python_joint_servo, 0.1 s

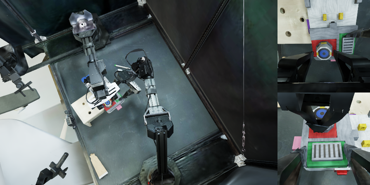R joints -19 39 -28 53 113 -117, -23 -17 174, -85 -25 -46, -28 96 -2, 53. L joints -8 32 -39 -1 96 160, -80 -41 184, -1 -1 -100, 98 18 -2, 44. Camera -40 -298 1037, 13 27 -95, 90 -44 0
right.servo_j([-0.325, 0.678, -0.490, 0.932, 1.973, -2.039])
right.gripper.move(0.053)
left.servo_j([-0.143, 0.561, -0.680, -0.015, 1.674, 2.792])
left.gripper.move(0.044)

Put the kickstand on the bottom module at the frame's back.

right.servo_j([-0.368, 0.650, -0.481, 0.914, 2.026, -2.055])
left.servo_j([-0.148, 0.551, -0.703, -0.014, 1.714, 2.731])
